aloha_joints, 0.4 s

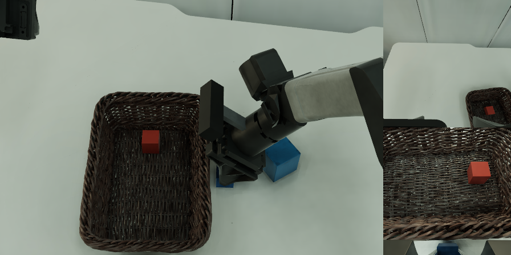R joints 33 125 74 -19 -35 -55, 328 -11 21, -6 64 -77, 100 8 -1, 26. L joints 0 71 72 -41 1 0, 337 298 307, 76 -2 -64, -2 -100 1, 74. Camera -220 -23 860, 60 8 -79, 13 -99 0
[-0.004, 1.245, 1.260, -0.717, 0.017, 0.003, 1.00, 0.573, 2.184, 1.299, -0.326, -0.603, -0.965, 0.35]

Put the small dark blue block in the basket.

[-0.004, 1.245, 1.260, -0.717, 0.017, 0.003, 1.00, 0.583, 1.940, 1.250, -0.391, -0.543, -0.811, 0.00]
